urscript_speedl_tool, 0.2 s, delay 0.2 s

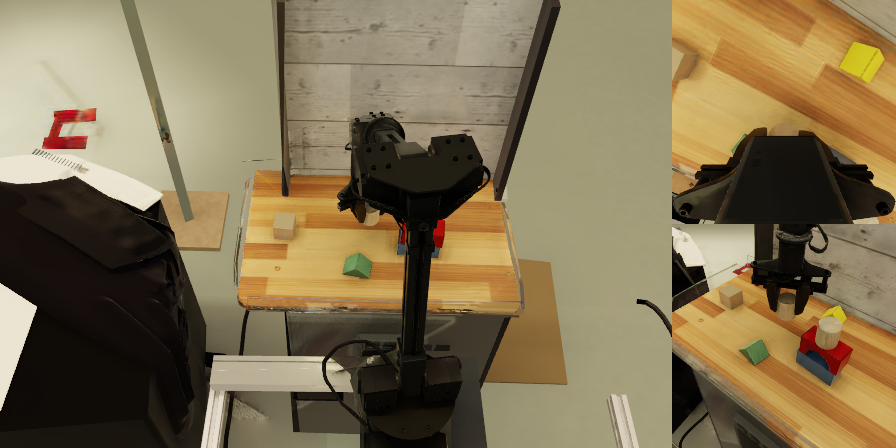R 45 740 588, -1 100 0, 89 1 45, 28. Camera 809, 0 80 60, 100 0 0

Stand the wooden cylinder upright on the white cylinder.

speedl(in_tool([-0.017, 0.011, -0.051, -0.02, -0.03, -0.31]), a=5)
rq_move(255)
